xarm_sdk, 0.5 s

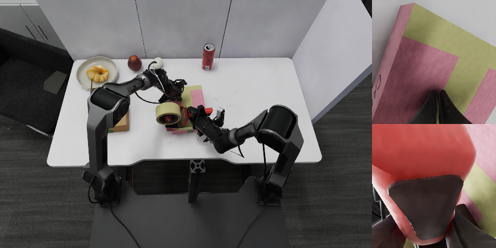R 282 -14 125, 78 53 -34, -38 -3 -92, 31. L 387 38 74, 16 -39 -91, 49 -77 41, 0. Camera -187 14 934, 46 -1 -89, 0 -100 1
right.set_servo_cartesian([282.2, -13.5, 125.4, -110.1, 10.3, -59.2])
right.set_gripper_position(266)
left.set_servo_cartesian([387.0, 37.6, 73.5, 155.5, 4.0, 30.6])
left.set_gripper_position(0)

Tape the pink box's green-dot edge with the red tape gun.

right.set_servo_cartesian([290.8, -87.0, 122.7, -110.1, 9.3, -59.0])
right.set_gripper_position(0)
left.set_servo_cartesian([381.0, 38.4, 63.6, 157.1, 4.8, 30.3])
